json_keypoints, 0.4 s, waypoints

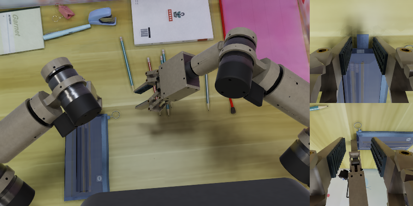R 395 37 122, 0 61 -79, -100 0 0, 34. L 413 186 26, 10 0 -100, 0 -100 0, 28. Camera 99 27 901, 34 -3 -94, -8 -100 0
{"right": {"points": [395.0, -36.2, 217.3, 422.6, 36.9, 122.2, 368.3, 37.0, 122.1]}, "left": {"points": [401.0, 185.6, 145.1, 412.6, 161.9, 25.5, 412.5, 210.0, 25.7]}}

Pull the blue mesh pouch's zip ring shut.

{"right": {"points": [395.1, -36.3, 217.1, 423.3, 36.8, 122.0, 367.5, 37.0, 122.0]}, "left": {"points": [401.9, 185.2, 200.8, 413.9, 146.2, 81.4, 413.6, 224.3, 81.4]}}
